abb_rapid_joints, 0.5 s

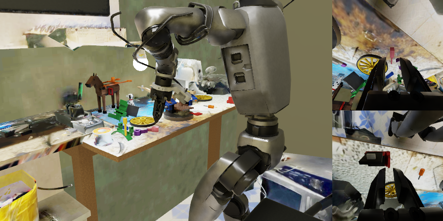R joints -87 -95 108 -15 -65 -49 11, 168 -255 64, 0 4 -100, -19 98 4, 14. L joints -70 90 -98 -44 30 18 -56, 176 190 45, 14 10 -99, -58 82 0, 26. Camera -363 749 302, 64 -71 -29, -74 -67 0
T_ROB_R: MoveAbsJ [-86.9,-94.6,107.7,-15.4,-65.3,-48.9,11.1], vmax, fine, tool0;
T_ROB_R: g_MoveTo 13.6;
T_ROB_L: MoveAbsJ [-70.2,89.8,-97.7,-44.0,30.4,17.7,-56.4], vmax, fine, tool0;
T_ROB_L: g_MoveTo 25.6;

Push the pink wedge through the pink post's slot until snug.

T_ROB_R: g_MoveTo 15.0;
T_ROB_L: MoveAbsJ [-68.2,87.2,-99.0,-40.7,32.1,18.6,-54.1], vmax, fine, tool0;
T_ROB_L: g_MoveTo 26.5;
